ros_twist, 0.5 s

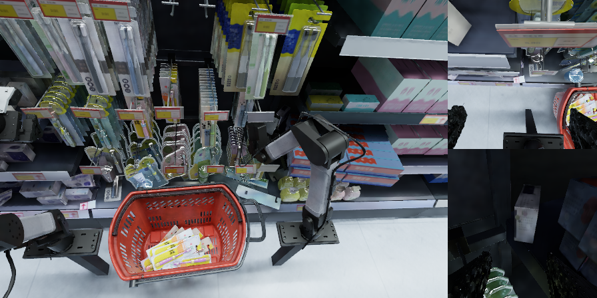R 427 -328 60, 82 -52 -24, -53 -85 4, 51. L 190 444 284, 48 1 -88, 0 -100 -1, 94. Camera -256 -6 804, 60 -12 -79, -7 -99 9

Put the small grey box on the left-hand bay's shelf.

right_twist: {linear: {x: 0.038, y: -0.017, z: -0.012}, angular: {x: -0.03, y: -0.05, z: -0.07}}
right_gripper: {position: 0.050}
left_twist: {linear: {x: 0.000, y: 0.000, z: 0.000}, angular: {x: 0.00, y: 0.00, z: 0.00}}
left_gripper: {position: 0.094}
